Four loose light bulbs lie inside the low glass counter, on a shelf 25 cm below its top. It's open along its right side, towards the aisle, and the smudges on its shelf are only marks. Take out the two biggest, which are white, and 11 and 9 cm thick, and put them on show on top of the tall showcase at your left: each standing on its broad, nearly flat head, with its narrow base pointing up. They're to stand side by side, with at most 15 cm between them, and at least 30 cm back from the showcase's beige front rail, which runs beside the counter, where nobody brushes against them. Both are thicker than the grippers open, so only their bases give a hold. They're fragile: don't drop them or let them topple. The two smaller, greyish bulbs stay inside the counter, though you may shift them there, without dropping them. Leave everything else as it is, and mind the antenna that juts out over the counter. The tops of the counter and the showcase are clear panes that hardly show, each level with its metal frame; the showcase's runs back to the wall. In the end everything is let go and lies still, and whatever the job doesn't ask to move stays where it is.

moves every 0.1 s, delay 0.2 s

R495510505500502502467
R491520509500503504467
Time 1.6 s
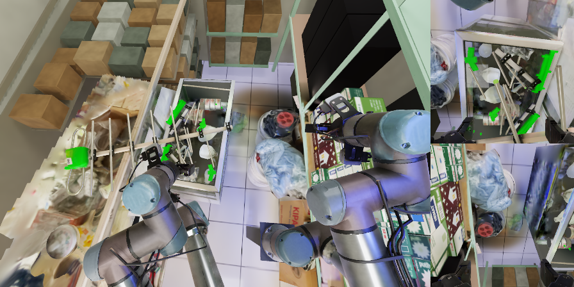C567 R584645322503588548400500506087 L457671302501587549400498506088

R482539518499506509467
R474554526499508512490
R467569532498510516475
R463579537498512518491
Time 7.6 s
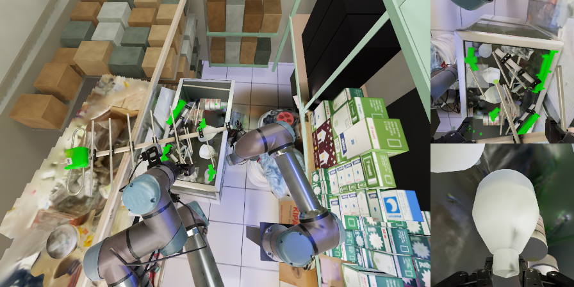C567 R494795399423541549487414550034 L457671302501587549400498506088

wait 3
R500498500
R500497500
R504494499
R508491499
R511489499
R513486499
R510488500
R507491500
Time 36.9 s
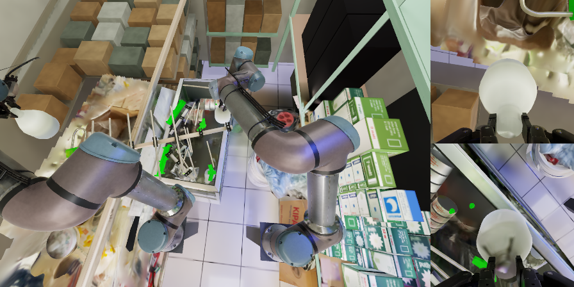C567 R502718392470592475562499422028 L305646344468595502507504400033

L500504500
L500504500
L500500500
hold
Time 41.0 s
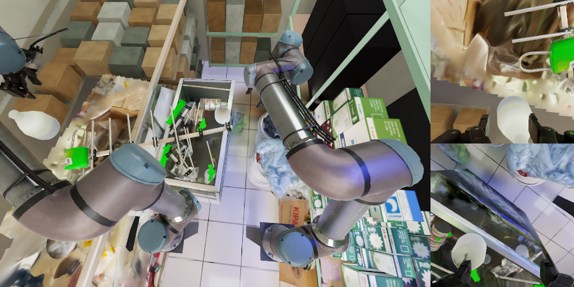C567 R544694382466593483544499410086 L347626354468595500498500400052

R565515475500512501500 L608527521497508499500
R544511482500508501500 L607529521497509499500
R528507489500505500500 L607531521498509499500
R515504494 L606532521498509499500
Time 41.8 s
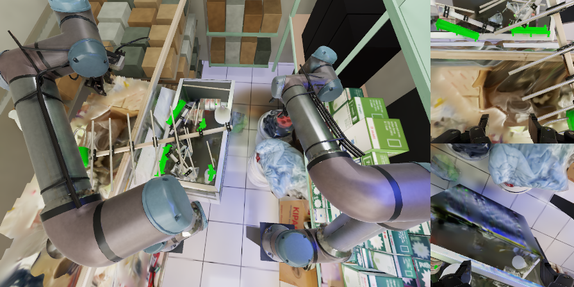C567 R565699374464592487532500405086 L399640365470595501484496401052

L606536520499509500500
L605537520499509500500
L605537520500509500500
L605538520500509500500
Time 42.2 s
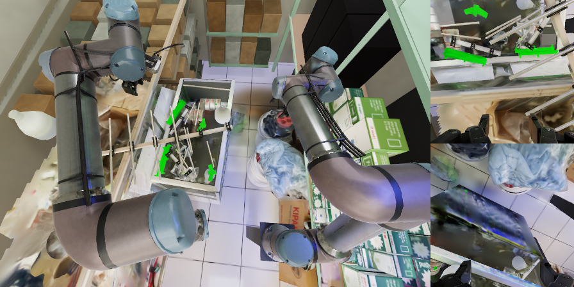C567 R565699374464592488531500405086 L424648370471596503476495403052

L605539520500509500500
L605540519501509500500
L605540519501509500500
L604541519501509500500
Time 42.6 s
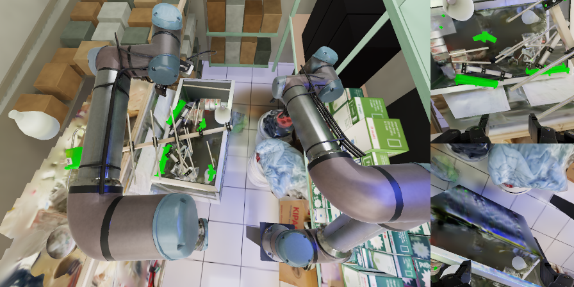C567 R565699374464592488531500405086 L449657375471596505469495405052

L604541520502509500500
L603544520502509500500
L602546520502509500500
L599551520502509500500
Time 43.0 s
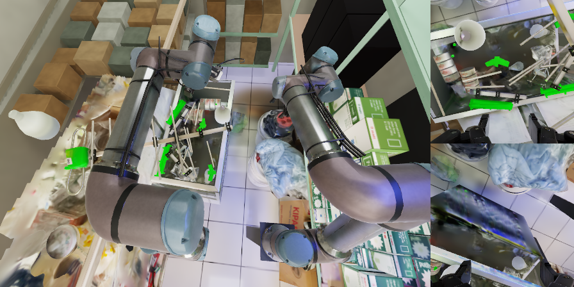C567 R565699374464592488531500405086 L474667380472596508462496408052

L597556521503509500500
L582564520503508500500
L568570520503507500500
L543567517502504500500
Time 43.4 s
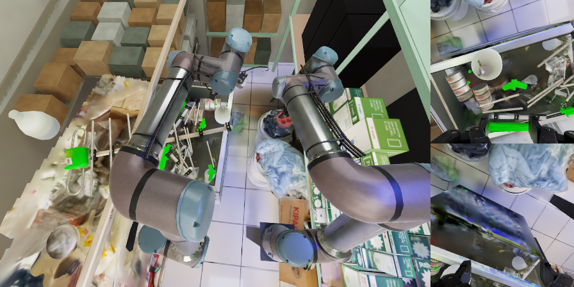C567 R565699374464592488531500405086 L497679385472595512455498411052

L522562513
L509545508
L502530505
L500517502
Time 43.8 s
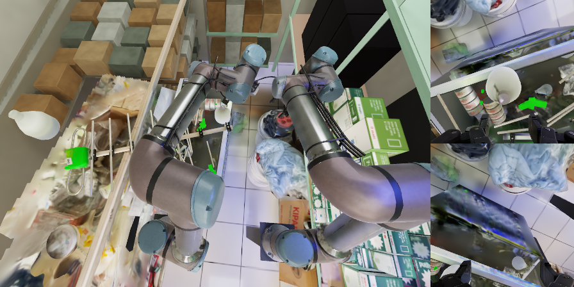C567 R565699374464592488531500405086 L507694389473595515452500412052

L500509501
L500505501
L500503500
L499502500
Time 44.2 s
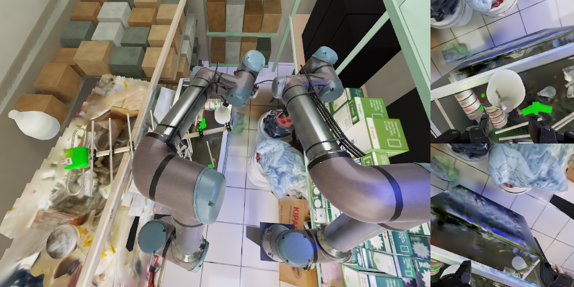C567 R565699374464592488531500405086 L507698390473595515452500412052

hold
hold
hold
hold
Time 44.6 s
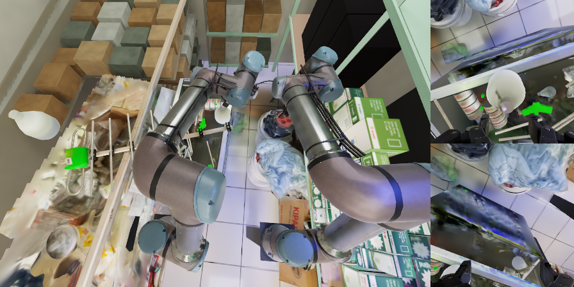C567 R565699374464592488531500405086 L507699390473595515452500412052

hold
L498506501
L496514502
L493525504
L491535506
L489542507
L488546507
L488543506
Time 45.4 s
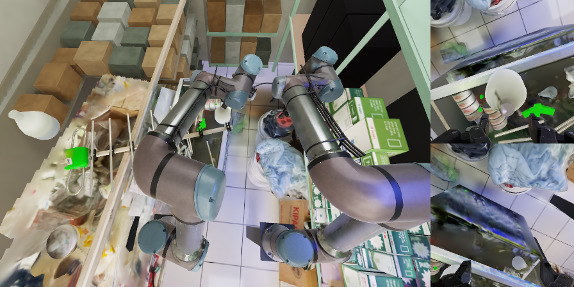C567 R565699374464592488531500405086 L505705391473595515452500412052

L489539506
L492530504
L494522503
L497514502
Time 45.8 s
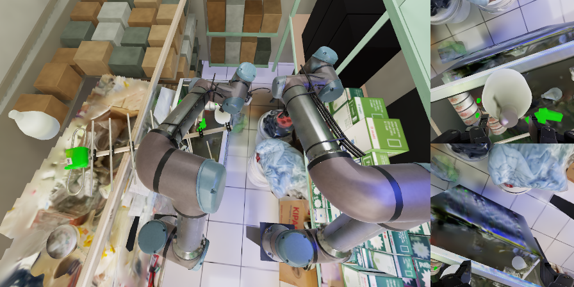C567 R565699374464592488531500405086 L503714392473595515452500412052

L498509501
L499505501500500499460
L500503500500500499460
L500502500500500499460
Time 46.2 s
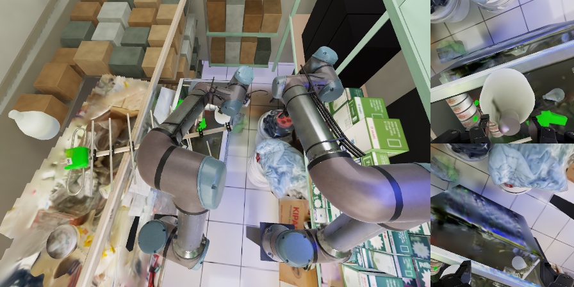C567 R565699374464592488531500405086 L502718393473595515452500412052

hold
L501500500500500500460
L500500500500500500472
L500500500500500500472
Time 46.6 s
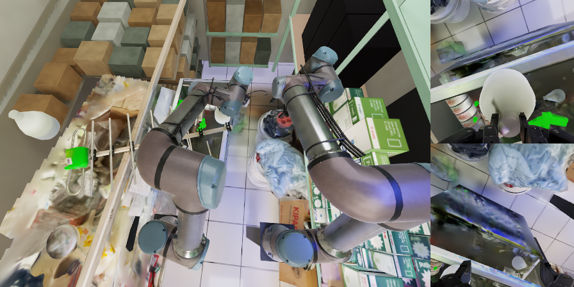C567 R565699374464592488531500405086 L501719393473595515452500412028

L500500500500500500472
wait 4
L500499500
L500497500
L500491500
L500485500
L500480500
L501476501
L501481501
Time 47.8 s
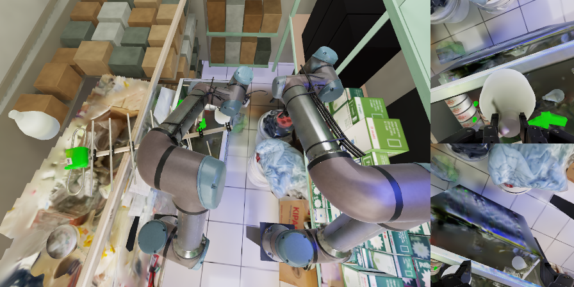C567 R565699374464592488531500405086 L501718393473595514452500412028

L501486501
L501490501
L500493501
L500495501
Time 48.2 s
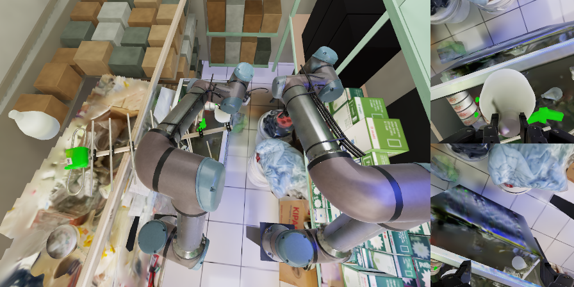C567 R565699374464592488531500405086 L501714393473595514452500412028

L500498501
hold
hold
hold
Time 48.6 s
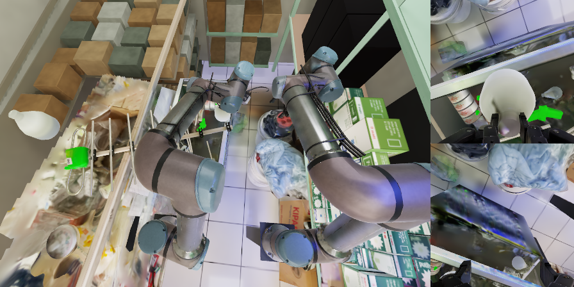C567 R565699374464592488531500405086 L501712393473595515452500412028

hold
L492494500
L484486500500499499490
L467471500500498499490
L454459500499497498490
L439446501500496498490
L430438501500495497490
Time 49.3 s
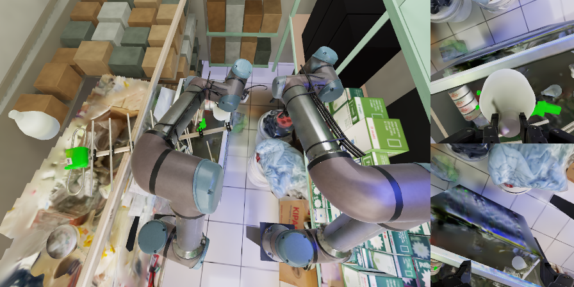C567 R565699374464592488531500405086 L497708394474595515453501412028

L423432501500494497490
L419429500501494497490
L417428500501494497490
L415427500502494497490
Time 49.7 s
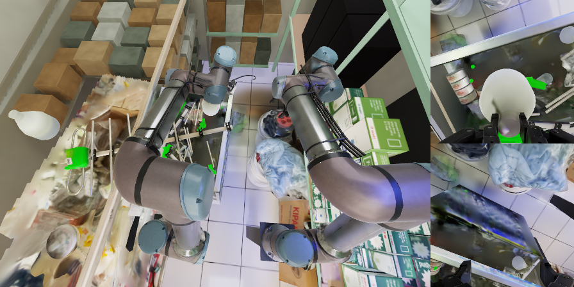C567 R565699374464592488531500405086 L480693394476596514457502410028

L415429499502495498490
L415430498502495498490
L417434497502495498490
L419438496502495498490
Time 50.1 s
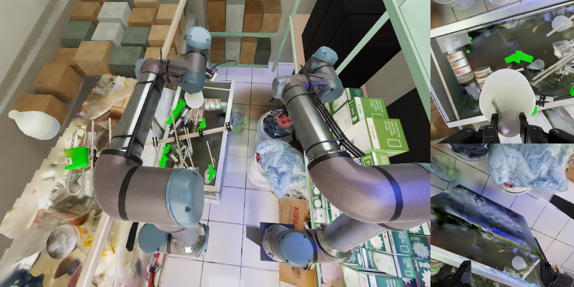C567 R565699374464592488531500405086 L459675394477596514461504408028

L422444494501495498490
L424448493501495499490
L426455492501496499490
L428459492501496500490
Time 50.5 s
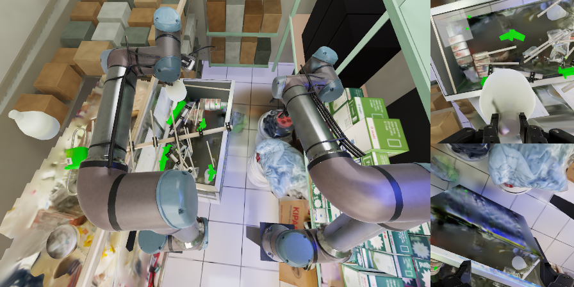C567 R565699374464592488531500405086 L440661393478596515465506407028

L426464491500496500490
L424468490500496501490
L417472489500496501490
L411475488499495502490
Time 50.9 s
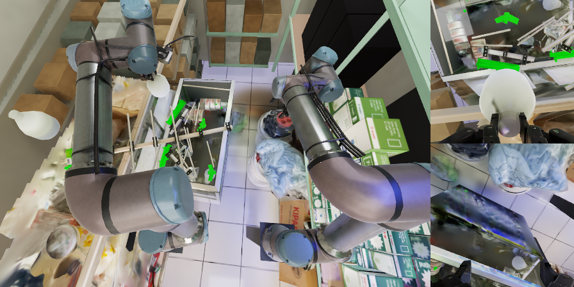C567 R565699374464592488531500405086 L422651392477596515468507405028

L404478487499495502490
L398481487499495502490
L394486486499495502490
L391490486498495502490
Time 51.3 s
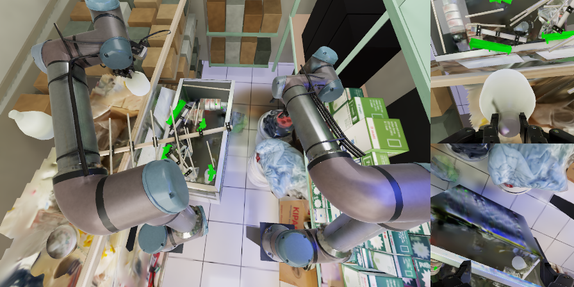C567 R565699374464592488531500405086 L401645389475596514472506404028

L390493485498495502490
L389494485498495503490
L389497485498495503490
L389498485499495503490
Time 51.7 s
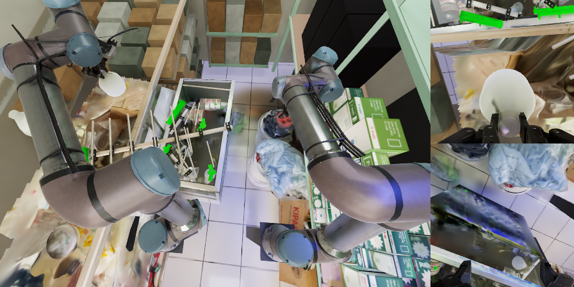C567 R565699374464592488531500405086 L378643386473596512476505403028

L388500485499495503490
L388502484499495503490
L391506485499496502490
L393510485499496501490
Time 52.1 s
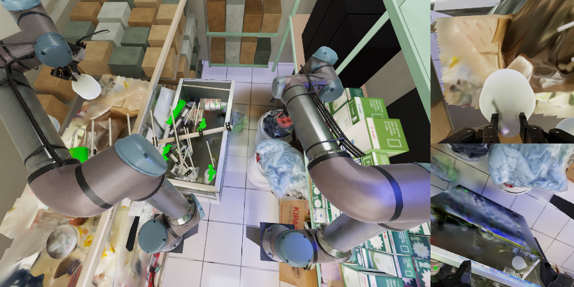C567 R565699374464592488531500405086 L348642382470595509480503402028

L402518486499497500490
L409525487499497499490
L432533490
L453539493
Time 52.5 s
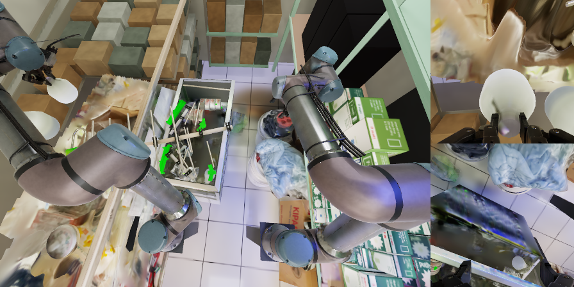C567 R565699374464592488531500405086 L323644378469595508483502401028

L472532496
L486524497
L493516499
L497510499
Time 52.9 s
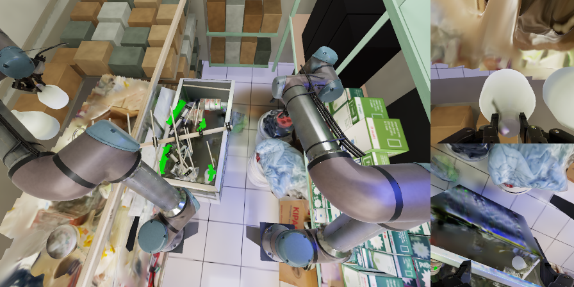C567 R565699374464592488531500405086 L312651377469595507484502401028

L499506500
L499505500
L500504500
L500502500
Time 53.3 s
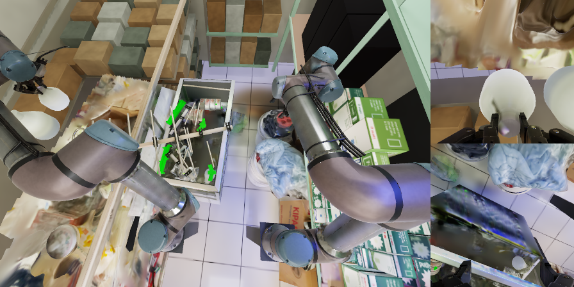C567 R565699374464592488531500405086 L311653377469595507484502401028

hold
hold
hold
hold
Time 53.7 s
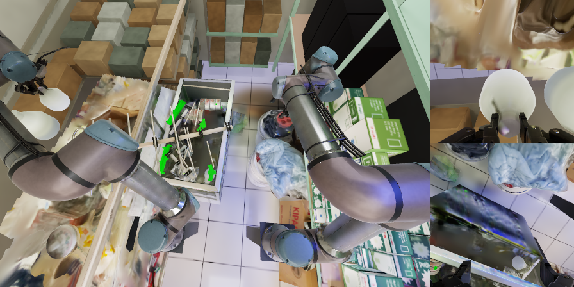C567 R565699374464592488531500405086 L311654377470595507484502401028

L500500500
L500501500
L500502500
L500502500
L500503500
L500503500
L500504500
L500503500
L500503500
L500503500
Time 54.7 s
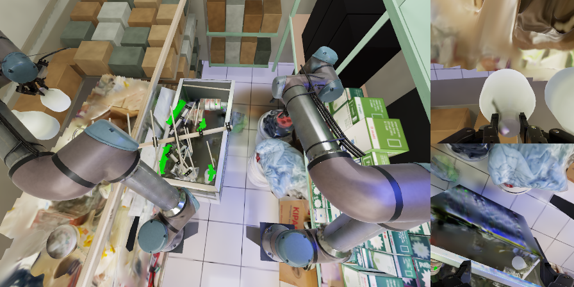C567 R565699374464592488531500405086 L311656377470595507484502401028

L500503500
L500502500
L500502499
L500502499
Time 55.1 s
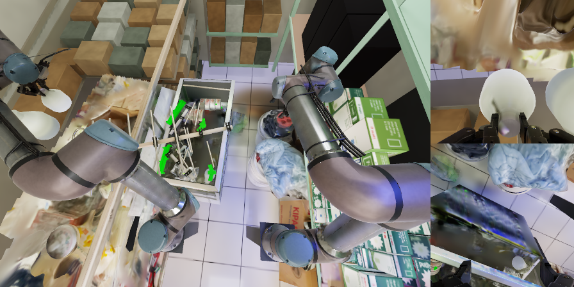C567 R565699374464592488531500405086 L311657377470595507484502401028

L500503499
L500500500
hold
L500499500
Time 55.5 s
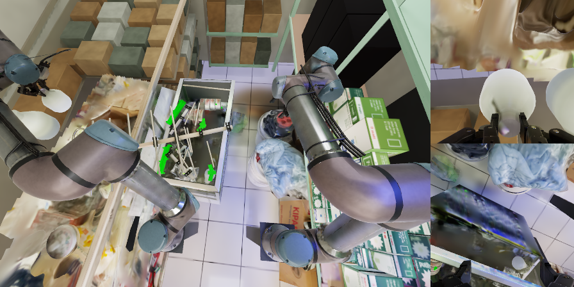C567 R565699374464592488531500405086 L311657377469595507484502401028

hold
L500499500500500500532
L500499500500500500532
L500499500500500500532
L500499500500500500532
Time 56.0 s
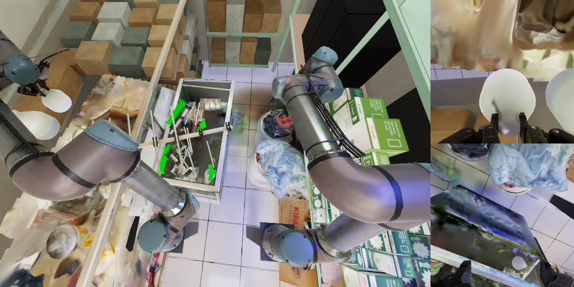C567 R565699374464592488531500405086 L311657377470595507484502401028

L500500500500500500526
L500500500500500500511
hold
hold
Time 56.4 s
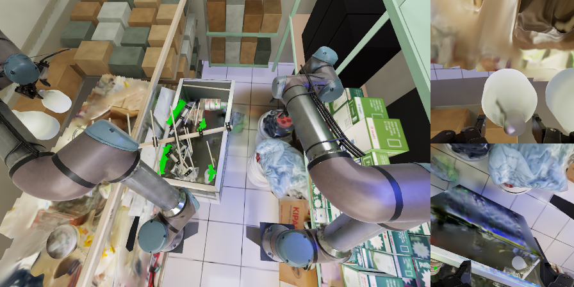C567 R565699374464592488531500405086 L311656377470595507484502401060

hold
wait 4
L502490500500500500527
L503480499500500500527
L507462498500500500527
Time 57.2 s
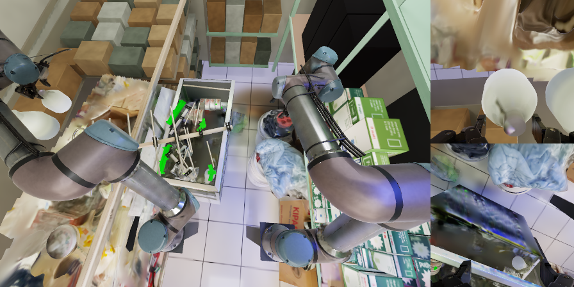C567 R565699374464592488531500405086 L311656377470595507484502401060

L511447498500500500527
L516437497500500500515
L520431496
L520436495
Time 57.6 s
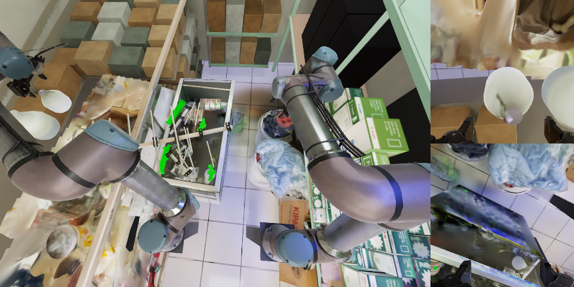C567 R565699374464592488531500405086 L313647376470595507484502401087

L519443495
L514459497
L509474498
L505485499
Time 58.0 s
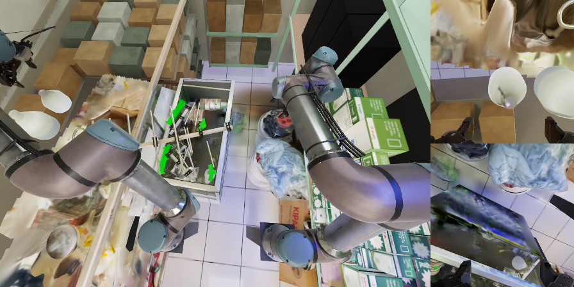C567 R565699374464592488531500405086 L317632375470595507484502401087

L503493499
L501496500
L501498500
hold
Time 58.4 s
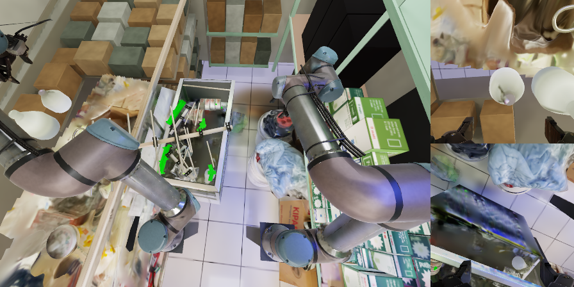C567 R565699374464592488531500405086 L318629375470595507484502401087

hold
hold
hold
hold
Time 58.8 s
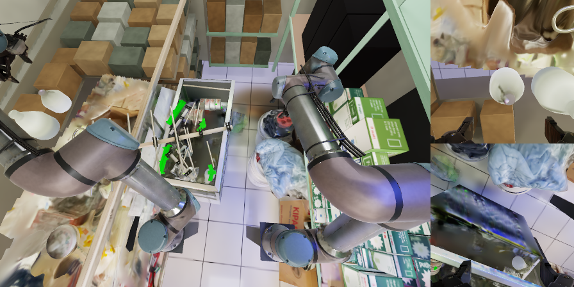C567 R565699374464592488531500405086 L318628375470595507484502401087

hold
hold
hold
hold
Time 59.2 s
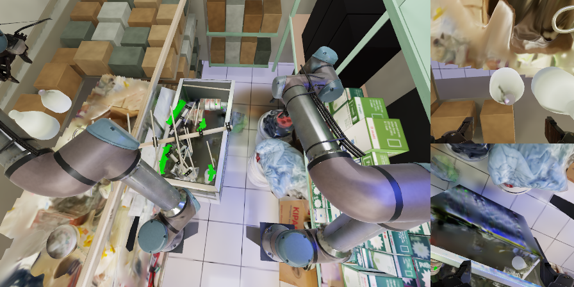C567 R565699374464592488531500405086 L318628375470595507484502401087

hold
hold
hold
hold
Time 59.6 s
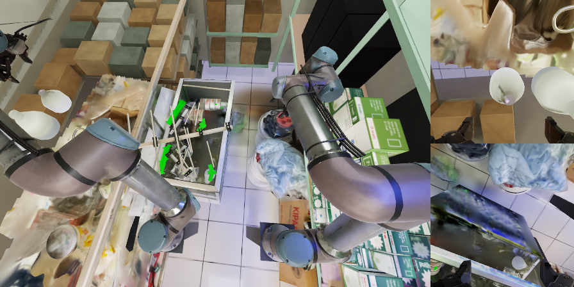C567 R565699374464592488531500405086 L318628375470595507484502401087

hold
hold
hold
hold
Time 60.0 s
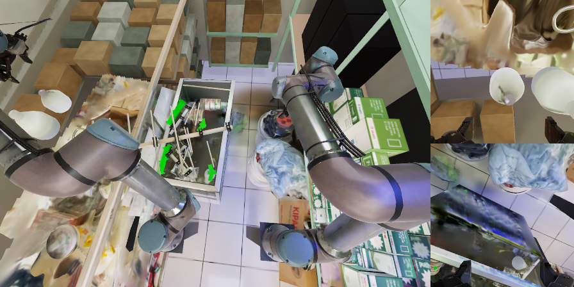C567 R565699374464592488531500405086 L318628375470595507484502401087

done
